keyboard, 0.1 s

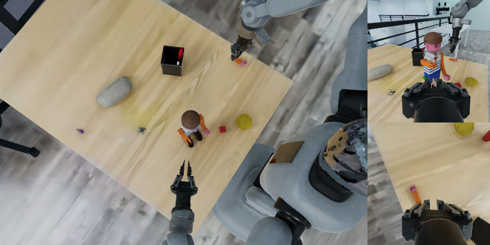R 202 1264 571, -12 98 -14, -80 -18 -57, 18. L -6 1138 114, 8 38 92, 100 0 -8, 13. Camera 1356, -1 97 22, 100 1 0

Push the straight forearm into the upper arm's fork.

R> d4 f3 w7 i2 q4 l1 L> x1
